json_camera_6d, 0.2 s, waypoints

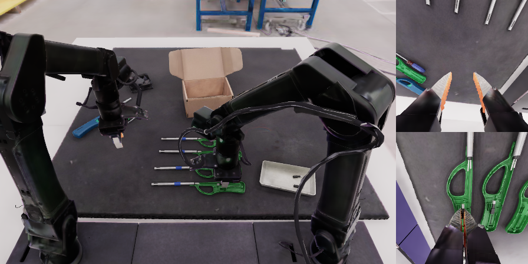R 75 140 717, 2 73 68, 2 -68 73, 5. L -230 17 747, 0 73 68, 18 67 -72, 40. Camera 623, -1 -73 -69
{"right": {"position": [0.075, 0.140, 0.717], "rotation": [-1.000, 0.002, 0.026, 0.018, -0.678, 0.735], "gripper": 0.005}, "left": {"position": [-0.230, 0.017, 0.747], "rotation": [0.984, -0.123, 0.127, 0.177, 0.668, -0.723], "gripper": 0.040}}

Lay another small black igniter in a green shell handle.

{"right": {"position": [0.074, 0.142, 0.718], "rotation": [-1.000, 0.002, 0.028, 0.020, -0.679, 0.734], "gripper": 0.017}, "left": {"position": [-0.230, 0.017, 0.747], "rotation": [0.984, -0.123, 0.126, 0.177, 0.668, -0.723], "gripper": 0.040}}
